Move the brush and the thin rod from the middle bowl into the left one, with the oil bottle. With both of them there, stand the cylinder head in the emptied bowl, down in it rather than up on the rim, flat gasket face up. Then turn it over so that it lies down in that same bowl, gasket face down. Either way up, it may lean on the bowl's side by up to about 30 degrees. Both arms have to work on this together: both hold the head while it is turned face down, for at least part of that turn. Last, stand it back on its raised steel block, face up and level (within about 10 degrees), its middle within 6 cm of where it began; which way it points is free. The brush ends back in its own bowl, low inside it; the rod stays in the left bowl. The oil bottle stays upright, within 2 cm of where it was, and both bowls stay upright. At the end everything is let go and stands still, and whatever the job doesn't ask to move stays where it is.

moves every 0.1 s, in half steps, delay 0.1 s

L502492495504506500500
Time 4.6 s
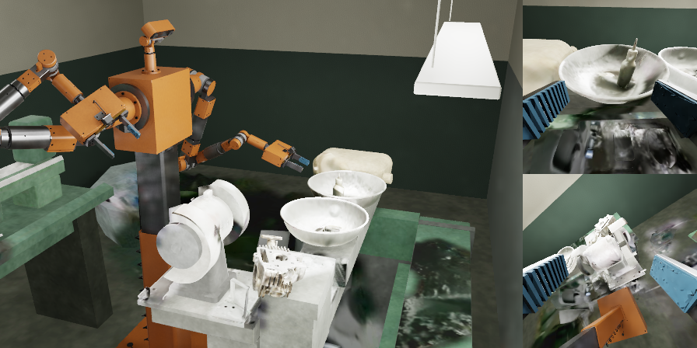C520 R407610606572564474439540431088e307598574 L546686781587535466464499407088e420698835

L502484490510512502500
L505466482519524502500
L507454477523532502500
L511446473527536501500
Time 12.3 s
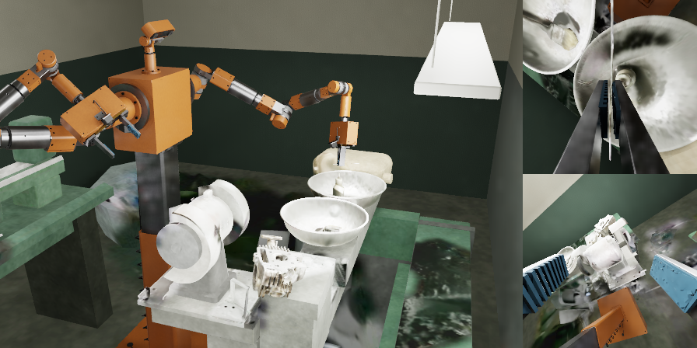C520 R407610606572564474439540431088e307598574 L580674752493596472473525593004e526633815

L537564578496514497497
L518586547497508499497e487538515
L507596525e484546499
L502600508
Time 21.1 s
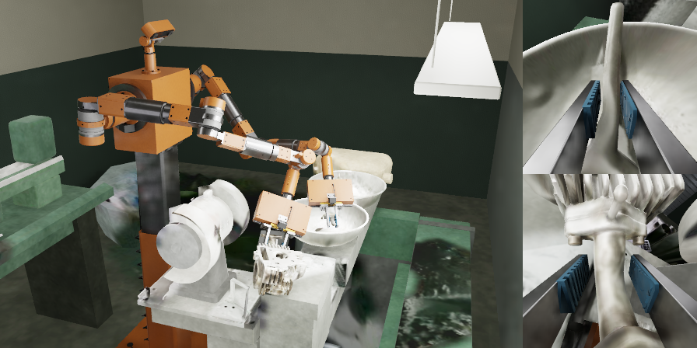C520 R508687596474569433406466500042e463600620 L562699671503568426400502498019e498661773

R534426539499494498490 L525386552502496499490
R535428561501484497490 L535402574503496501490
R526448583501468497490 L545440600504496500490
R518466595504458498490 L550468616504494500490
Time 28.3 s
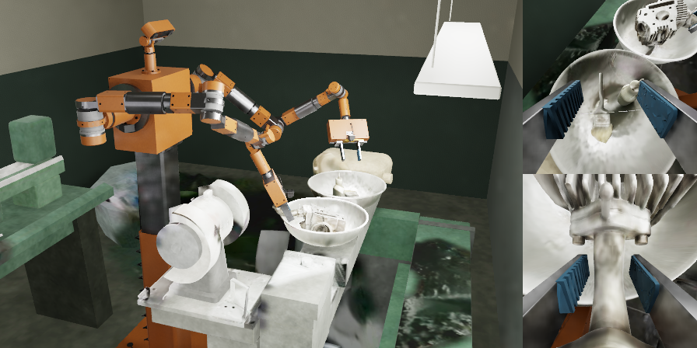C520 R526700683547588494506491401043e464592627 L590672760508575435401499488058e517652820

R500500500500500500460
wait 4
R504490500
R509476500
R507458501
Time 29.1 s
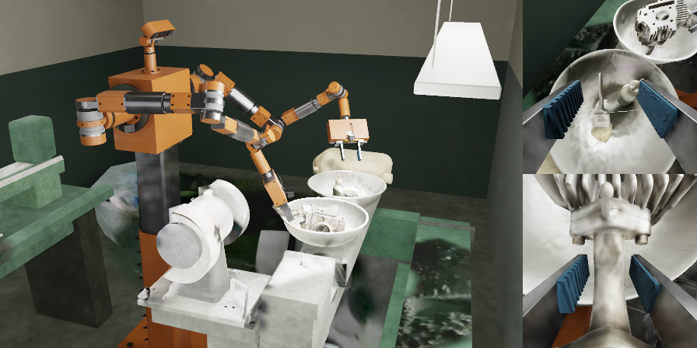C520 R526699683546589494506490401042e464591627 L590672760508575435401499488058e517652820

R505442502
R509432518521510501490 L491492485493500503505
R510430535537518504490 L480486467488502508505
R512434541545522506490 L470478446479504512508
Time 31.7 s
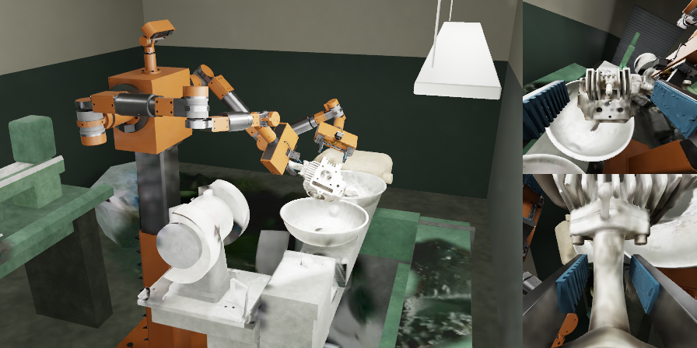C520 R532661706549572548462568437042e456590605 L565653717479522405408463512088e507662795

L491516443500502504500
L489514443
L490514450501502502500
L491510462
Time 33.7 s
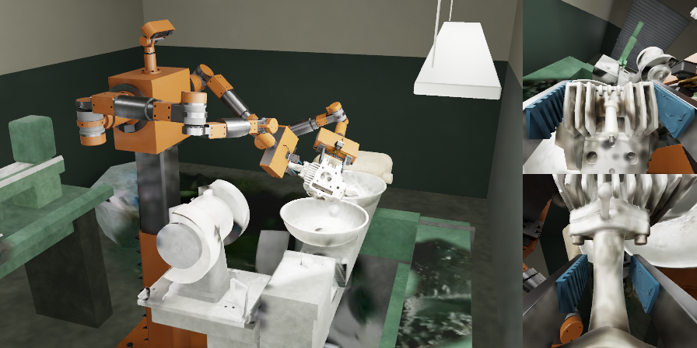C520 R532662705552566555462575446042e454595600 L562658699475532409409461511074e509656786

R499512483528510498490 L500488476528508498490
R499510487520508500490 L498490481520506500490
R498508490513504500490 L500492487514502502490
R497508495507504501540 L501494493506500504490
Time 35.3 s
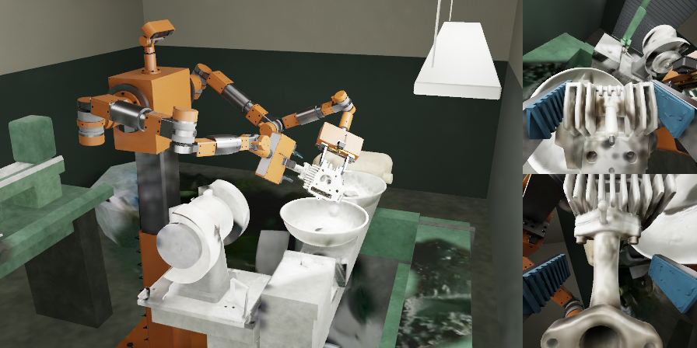C520 R529659700557552564462586464085e447601588 L562658695470550419409460509074e515643783

R452454441488496488500 L500500500500498500490
R452458445476490476500 L502500499500496500490
R458466458462486462500 L502502499500492500490
R464474466451482452500 L500502500500490500490
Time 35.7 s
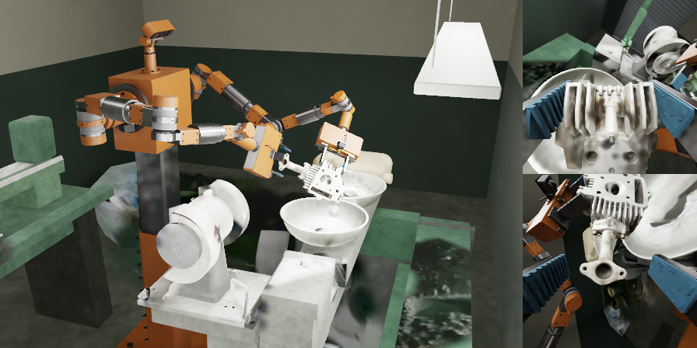C520 R520650689561552559476584451085e438590579 L562658695472550418409460507074e514645783

R470484483440476448500 L500502500500490500490
R479492492432474446500 L500504500500488500490
R478496501429474447500 L502502499500488500490
R480500500425474449500 L500504500501488502490
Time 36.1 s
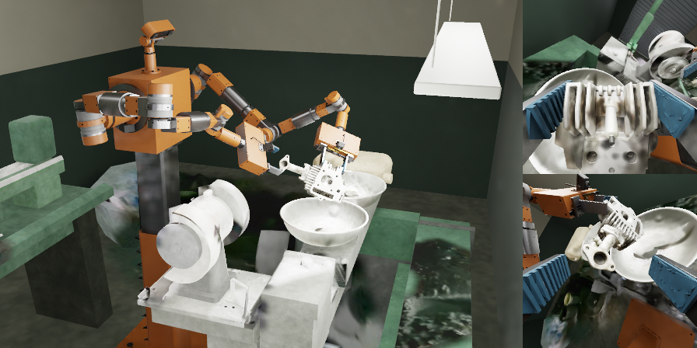C520 R514648684573551546515553417085e437582581 L562658695478551417408460500074e511650783

R482502504422474453500 L500502500500488500490
R485504505421476455500 L500502500500488500490
R487506506419476459500 L502502499500486500490
R489508505416478462500 L500502500498486501490
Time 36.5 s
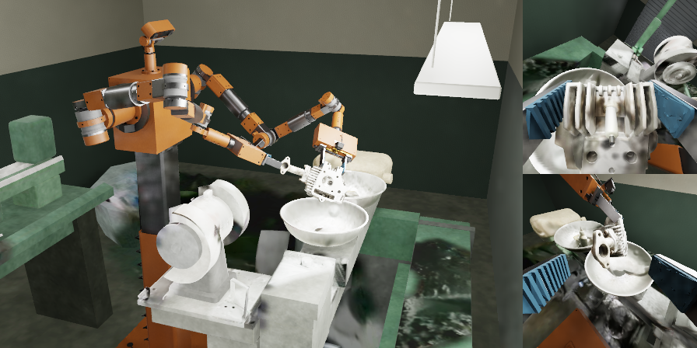C520 R511648684584546530539489409085e446572596 L563659695485551415409460491074e508655782

R492510506413480466500 L500502500498488501490
R493512508411482467500 L500504500500488500490
R497512508410482469500 L500502500500488500490
R500514509408484475500 L500502500499488503490
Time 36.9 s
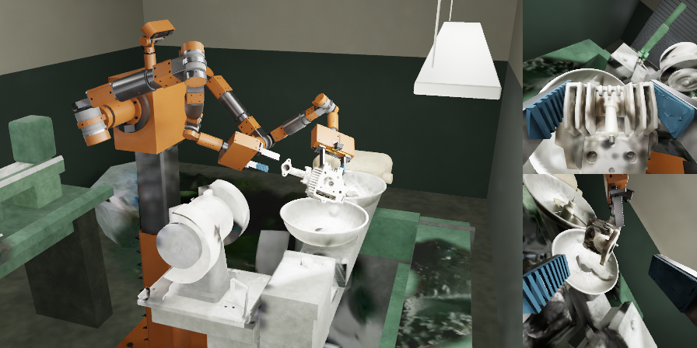C520 R510650684592538514539427444085e455563625 L563659695493551414410459483074e504659781

R503514507410490478500 L500502500498488501490
R506514508414492481500 L498500501500488500490
R508514507423492486500 L497500499500488500490
R508512507431496490500e505534571 L499500498500490500490
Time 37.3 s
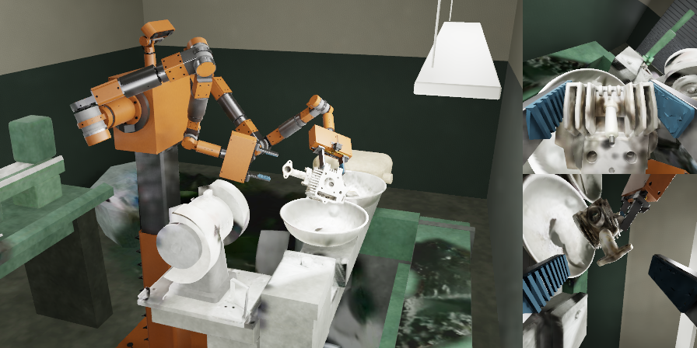C520 R511653685596528499528404504085e457562657 L563660695500551414412459476074e501663780

R507510506446498492500e511540532 L500500500498492501490
R503510501475500499500e512528501 Le495508504
R502506499477500498500 L500500500500496500490
R504504498474500497500
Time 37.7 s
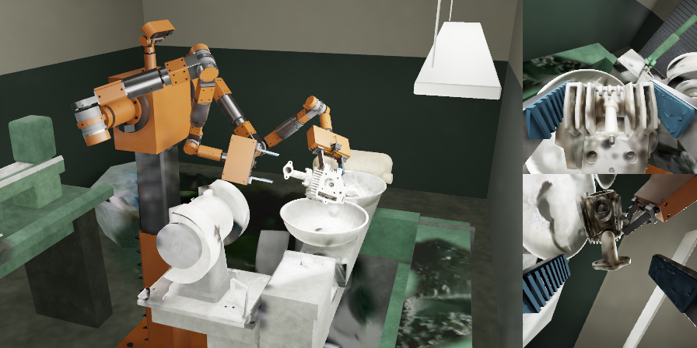C520 R512654685597521492523410537085e458567666 L563660695503551414413458472074e499665780

R504504503477500498500e513530494 L501498502500496500490
R502502499488500497500e515526475
R500504496
hold
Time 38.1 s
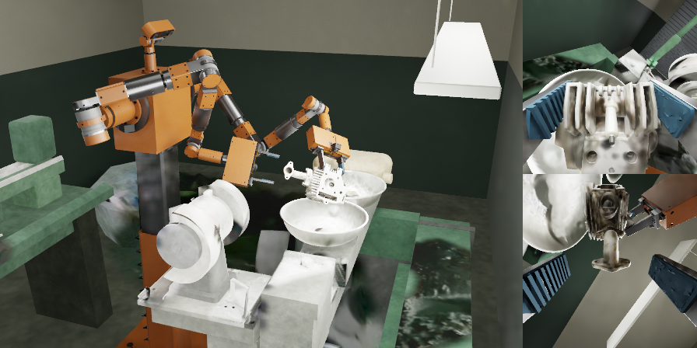C520 R513656685598519489521415548085e460571666 L563660695504551414414459471074e498665780

hold
hold
R517502499
R533506500497498499500
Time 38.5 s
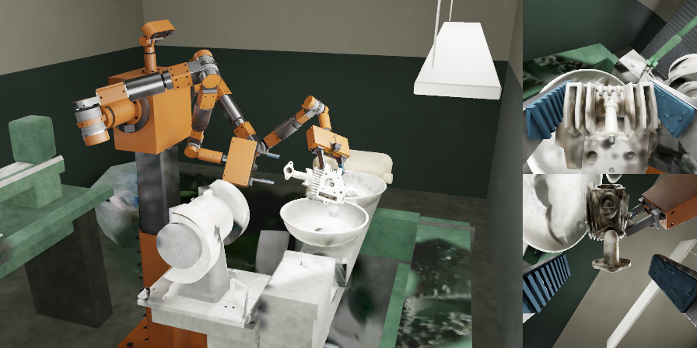C520 R513656685598518489521415548085e460572665 L563660695505551414414459471074e498666780

R560510496496496495500e518528454
R582512495493496494500e522538443
R580516487
R573512490
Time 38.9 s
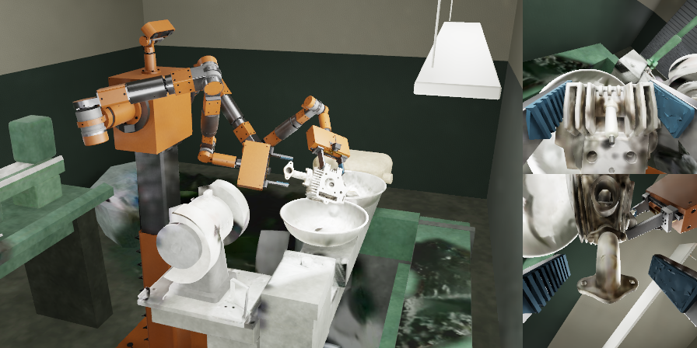C520 R527658684598515491518416552085e463576658 L563660695505551414414459471074e498666780

R554508492499500498490e510524464
R535504495499500498490e510526460
R515506495500502500494
R504502498
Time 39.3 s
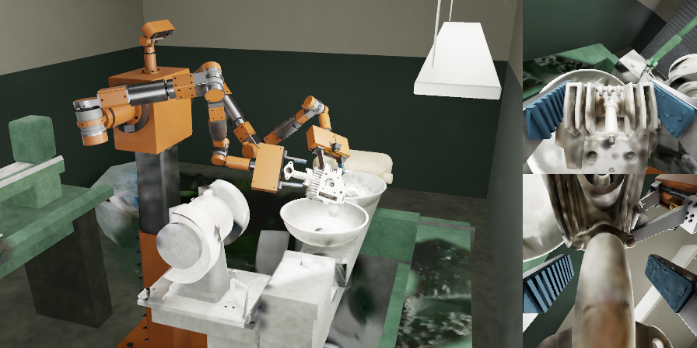C520 R537658683599514491516417553077e464580652 L563660695505551414414459471074e498666780

hold
hold
hold
R500500500500500500460
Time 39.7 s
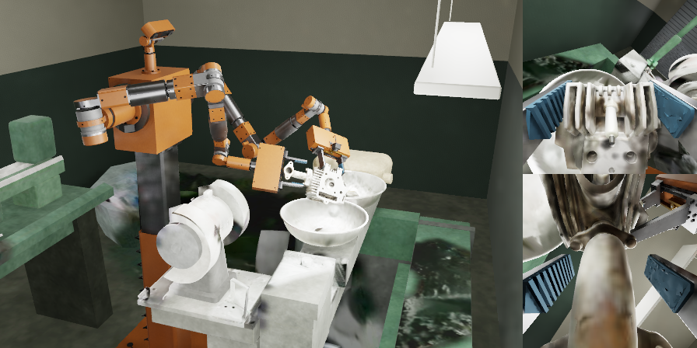C520 R538659683599514491516417553076e464580652 L563660695505551414414459471074e498666780

R500500500500500500460
R500500500500500500460
R500500500500500500460
R500500500500500500460
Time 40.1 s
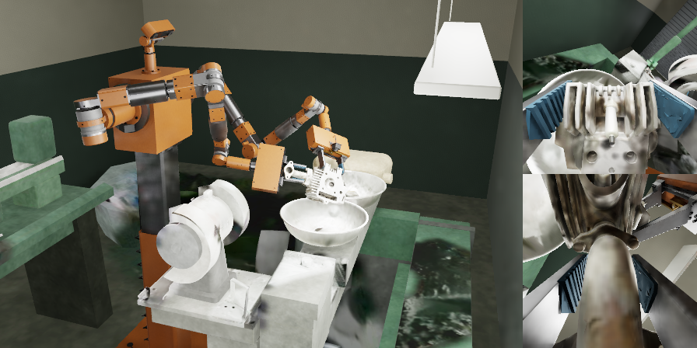C520 R538659683599514491517417552041e464580652 L563660695505551414414458470074e498666780

R500500500500500500460
R500500500500500500460
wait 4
R499502498507502501490 L500502496502502499490
R499504498512506503490 L501504493504502500490
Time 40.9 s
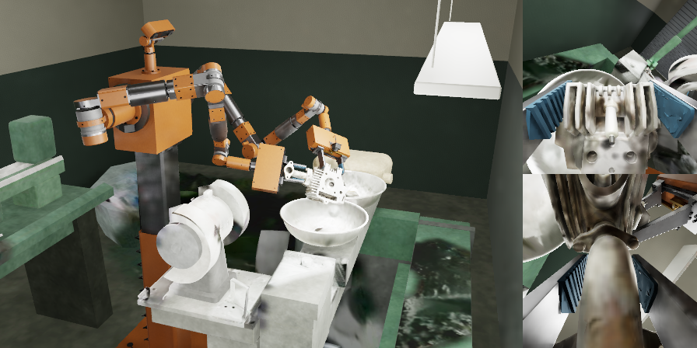C520 R537659683599514491517416552041e465581651 L563660695505551414414458470074e499665780

R496510497522510505490 L500506487508506498490
R495512498529514506490e507528463 L502508481511508499490
R494518496540520505490e506534457 L502512477515508499490
R493522494547522507490 L501516473518510500490
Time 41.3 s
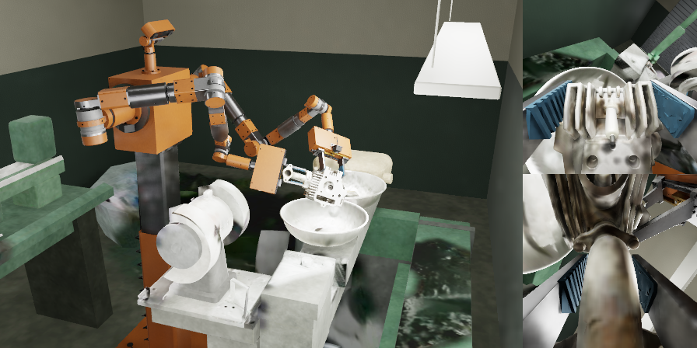C520 R536662682597521485525410535041e465584646 L563662691501557418412461472074e502661779

R490524498550522507490 L500520471518512500490
R491522500552522507490 L500522471519512498490
R492522502554522506490 L496526473519512498490
R493522503554522506490 L494528474518512496490
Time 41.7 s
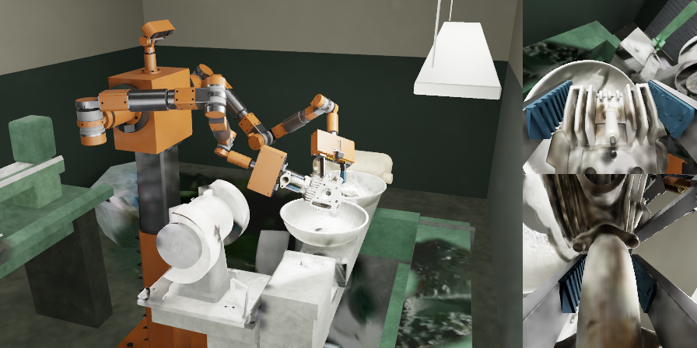C520 R534668681592533478534406501040e466591639 L563666685494567426411463473074e506652775

R493522503555522505490 L493530477520512495490
R493522503555522505490 L492534479520514495490
R494518505548518504490e497516475 L492532484516512497490
R496514506542516500490e498512481 L494528487514510496490
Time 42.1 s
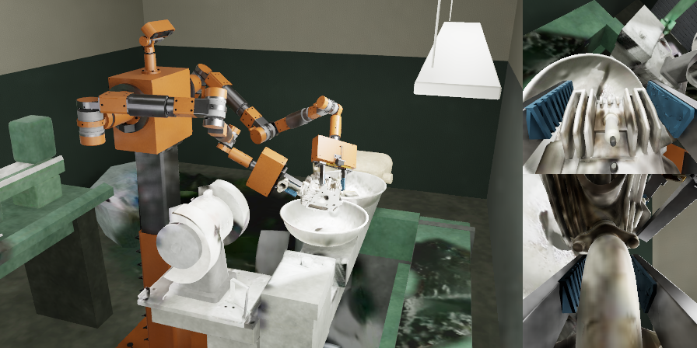C520 R532673681587545479536414464040e466597631 L561671680491576436409467475074e509643770

R498506505532514498490 L495522494511510495490
R498504505524510500490 L496516497507508497490
R502500504515506499490 L497510499503506496515
R503496501510504498490 L498506501500506496515
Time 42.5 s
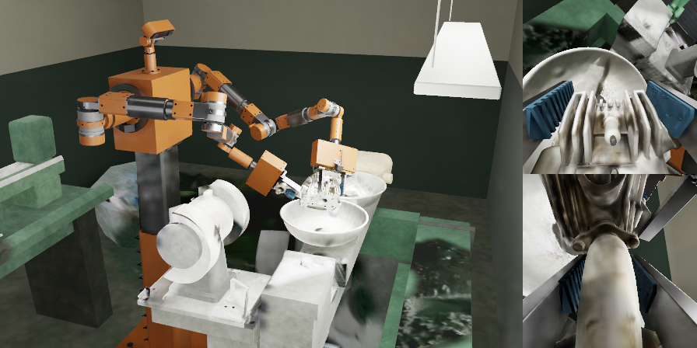C520 R531676682584550481535422448040e465599628 L561674678489580441408470476075e509639768

R503494501505504497490 L499504503502504499512
L499504503
R503496501505502497490
R503496501505502497490
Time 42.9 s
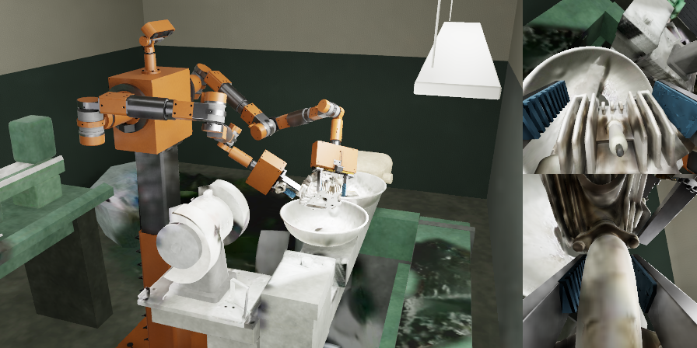C520 R531676683585550482534423446040e465599628 L561675679489580442407471478088e510638768

L502492510
L503480516
L506464528
L508452536
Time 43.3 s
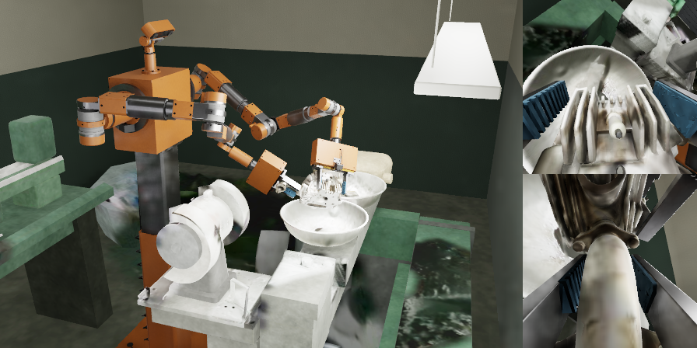C520 R531675683585550482533424445040e465599628 L561673681489581442407471478088e510638769

L509446538
L509448538
L507460530
L506470522
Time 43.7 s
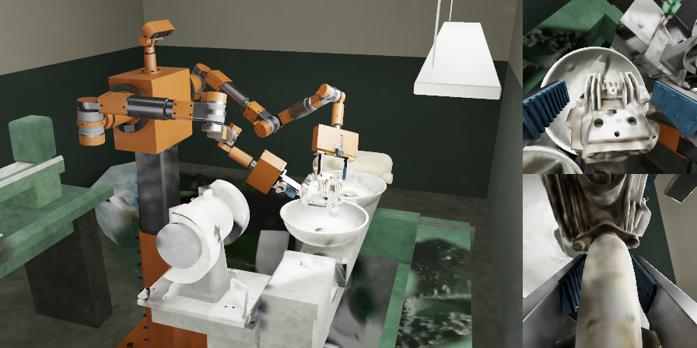C520 R531675683585550482533424444040e465599628 L562662689489581442407471478088e513636772

L502486510
L502496504
hold
hold
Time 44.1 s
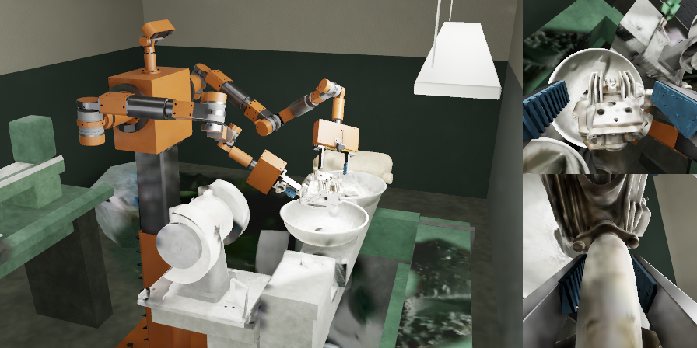C520 R531675683585550482533424444040e465599628 L563659691489581442407472478088e514635773

R500504500503502501490e500500500
R500512500512508503490e501496502
R502520499525516506490e500492504
R504526498533524509490e501488506
R504528498540530510490e500484509
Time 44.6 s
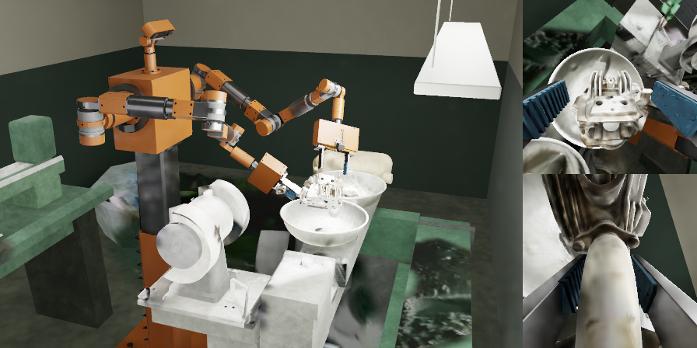C520 R531679683581555482530434431040e465598629 L563659691489581442407472478088e514635773

R503528501546536509490e500482509
R504526505547538511490e501484511
R503522507546540509490e500484509
R502516510543538506490e501486511
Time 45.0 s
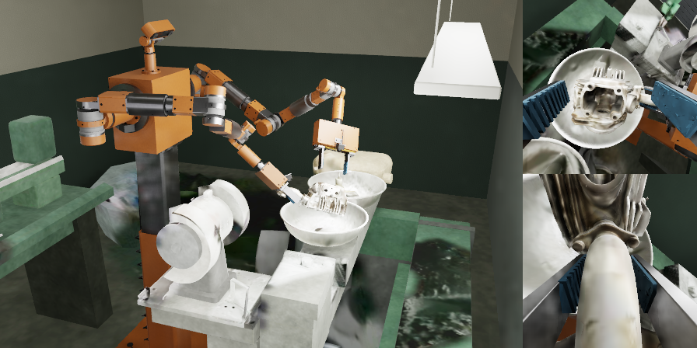C520 R532685684572567482510465407040e465595631 L563659691489581442407472478088e514635773

R503512512536532505490e500486509
R504508509527522505490e501488506
R503504505515512504490e499494503
Re501498502
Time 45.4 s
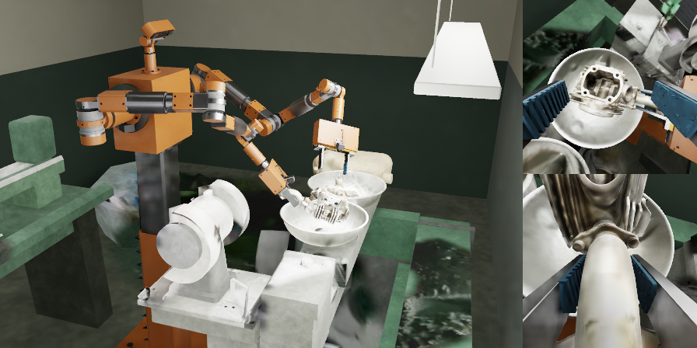C520 R532687686565574485488490401040e465592632 L563659691489581442407472478088e514635773

hold
hold
hold
hold
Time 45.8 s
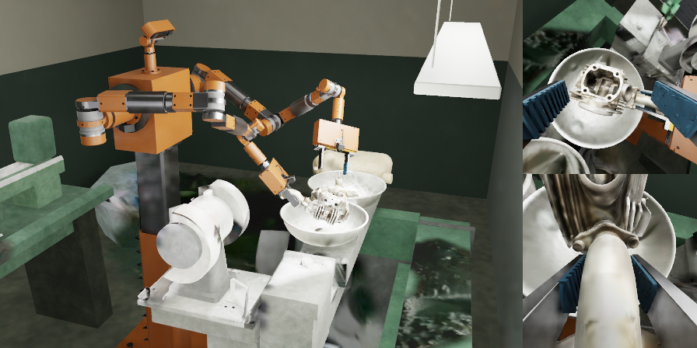C520 R532687687565575485487491401040e465592633 L563659691489581442407472478088e514635773

hold
hold
R500512500
R498526501
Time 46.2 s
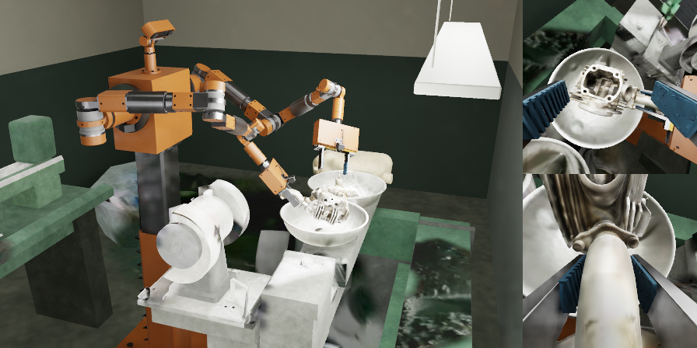C520 R532687686565575485488491401040e465593633 L563659691489581442407472478088e514635773

R494544501
R492554502
R494548501
R496536502
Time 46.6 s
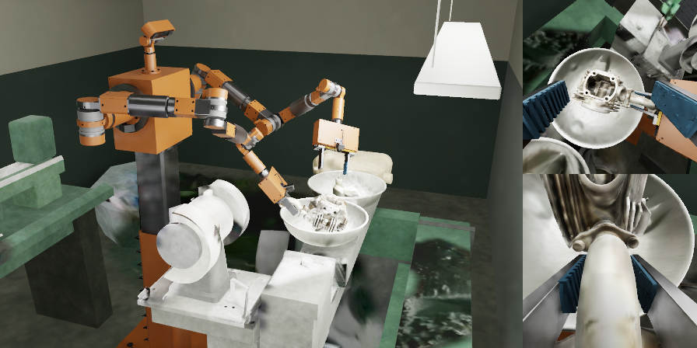C520 R531696686565575485488490401040e466598634 L563659691489581442407472478088e514635773

R498526501
R500522500
R500512500501500506514
R498504501501500513511
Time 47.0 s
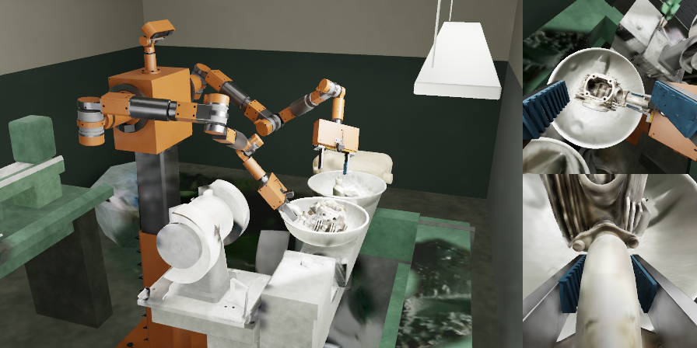C520 R531701687564575485488490401041e466602635 L563659691489581442407472478088e514635773

R498502501502500508540
R500502500501500502537
R498502501500500500528
R497502499500500500516
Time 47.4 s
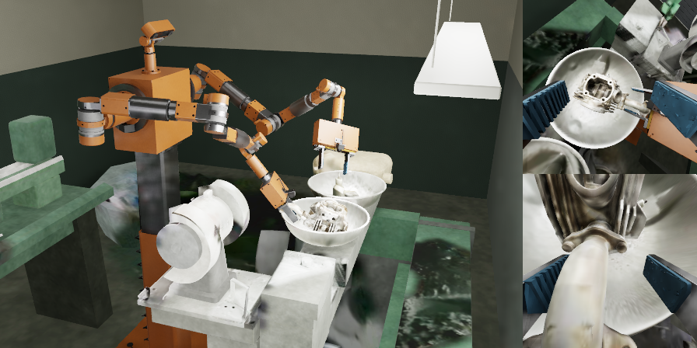C520 R532701687562577485488491401079e466602634 L563659691489581442407472478088e514635773

R497502499
hold
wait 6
R501500506499502494500
R502500514500504487500
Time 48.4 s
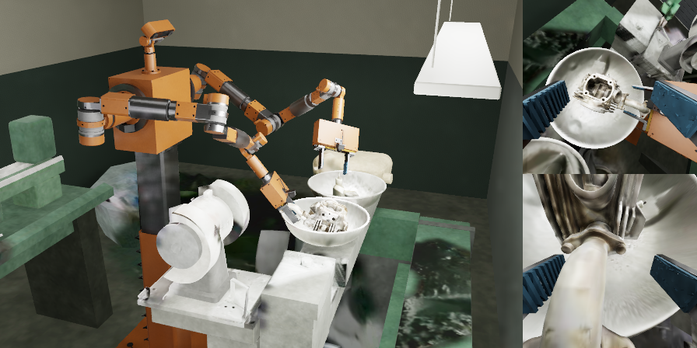C520 R533700686563576485487491401088e466602635 L563659691489581442407472478088e514635773

R501500522502504486500
R500500520502504486500
R501500511501502493500
R499502503
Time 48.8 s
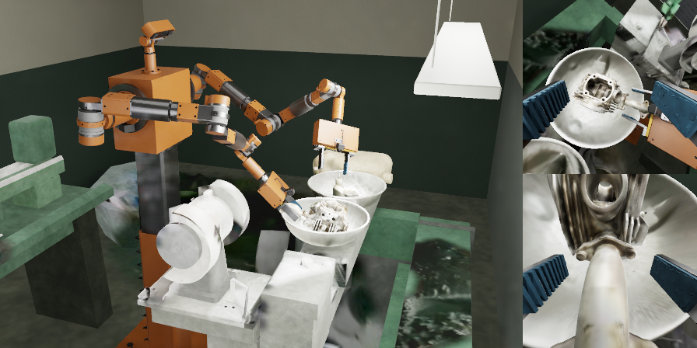C520 R533700690570570484483494402088e467604638 L563659691489581442407472478088e514635773

hold
hold
hold
R498502501502500499490
R498506501504502498490
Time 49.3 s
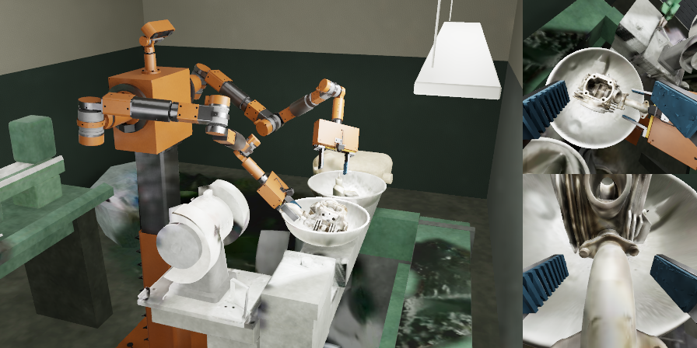C520 R533700690570570484483494402086e467604639 L563659691489581442407472478088e514635773

R497508499504504498485
R496508497503504501488
R499504498503502501460
R500502500502500499460
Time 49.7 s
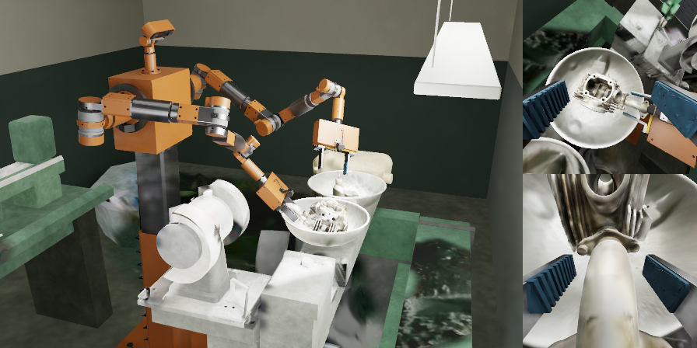C520 R533701690570570484481496402066e467605638 L563659691489581442407472478088e514635773

R500500500500500500460
R500500500500500500460
R500500500502500499461
R500500500502502499461
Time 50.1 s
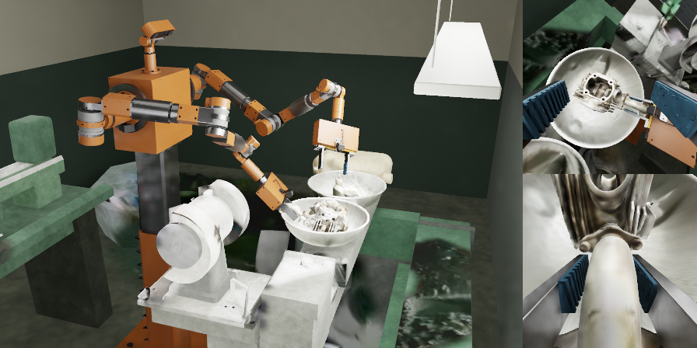C520 R532701691569570485482496402041e467606638 L563659691489581442407472478088e514635773

R500500500500502500461
hold
hold
hold
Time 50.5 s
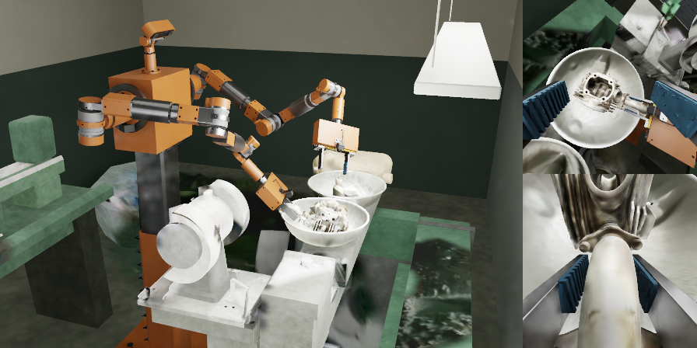C520 R532701691569570485482496402041e467605638 L563659691489581442407472478088e514635773

hold
R502488499
R505476497
R504454498497498499490
R504436498495494498490
R504440494480482500490
